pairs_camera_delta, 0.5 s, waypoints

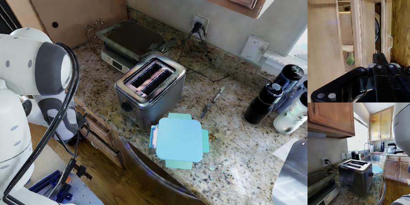R -369 121 1013, 23 30 93, -64 76 -8, 1. Camera 790, 0 -57 -82

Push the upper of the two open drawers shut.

position x=-6 y=+0 z=+21 rotation rx=-0.7 ry=+2.0 rz=+0.6 grip=-1
